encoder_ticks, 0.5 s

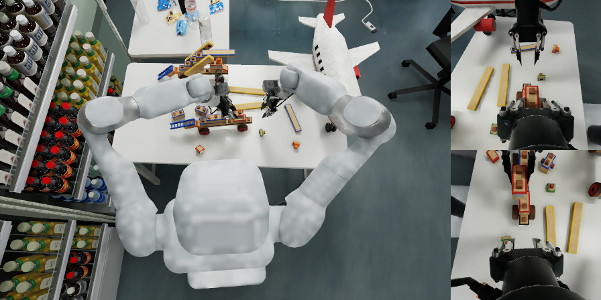R joints 62 51 -118 85 55 -11 -54, 514 -227 124, -1 25 -97, 100 3 0, 42. L joints -53 -73 98 -88 -85 27 31, 500 -100 159, 2 -50 -87, -100 -4 0, 31. Camera -27 -25 1216, 32 -1 -95, -6 -100 -1
2755,2628,708,3017,2671,1919,1432,42,1447,1220,3158,1052,1084,2355,2404,31

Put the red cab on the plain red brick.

2755,2628,708,3017,2671,1919,1432,41,1470,1206,3165,1058,1087,2342,2385,0
